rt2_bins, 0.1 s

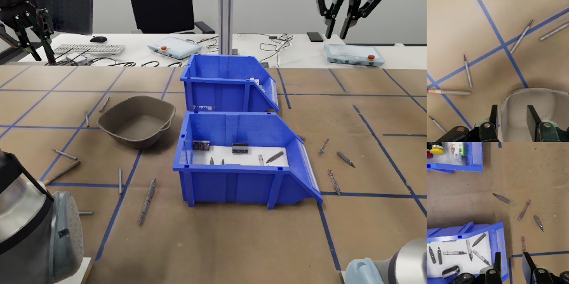R 487 -249 333, -6 3 -100, -9 -100 -2, 26. L 531 460 266, -4 -18 -98, 88 -47 6, 34. Camera -68 -18 508, 74 5 -67, 5 -100 -2

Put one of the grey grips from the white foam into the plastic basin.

0 128 128 128 128 128 128 178 128 129 128 128 128 130 158
